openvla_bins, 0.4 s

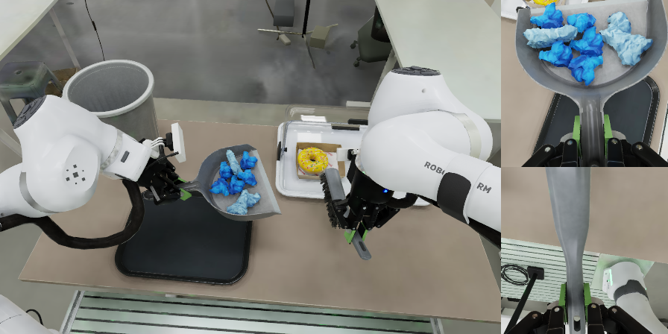R 215 141 677, -9 83 56, 99 1 13, 21. L -153 53 754, 53 41 74, 27 75 -60, 27. Camera 823, 0 -62 -79

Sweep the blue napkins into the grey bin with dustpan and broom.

99 115 147 128 132 129 0 92 101 112 127 115 117 1
